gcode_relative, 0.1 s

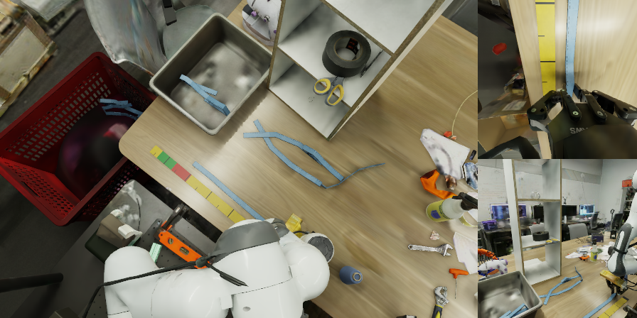R 368 -255 19, -1 -1 -100, 100 0 -1, 19. Camera 224 -94 1320, 19 15 -97, 64 -77 1

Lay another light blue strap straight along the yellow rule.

G91 G1 X0.0 Y0.0 Z0.0 A0.0 B0.0 C0.0 S0.0
